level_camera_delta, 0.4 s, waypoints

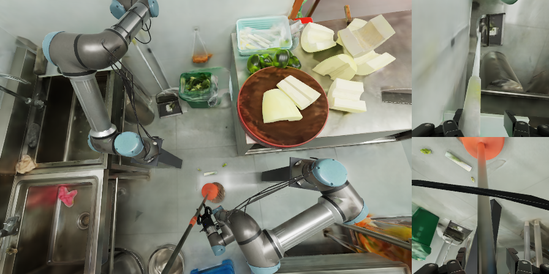R -141 1341 -186, -43 57 70, -74 23 -64, 57. L -560 864 904, -44 90 -6, 15 1 -99, 57. Camera 984, -8 97 25, 100 8 0

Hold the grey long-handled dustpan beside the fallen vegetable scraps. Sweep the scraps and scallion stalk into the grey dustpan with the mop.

R500500501500500500449 L500502500500500500449
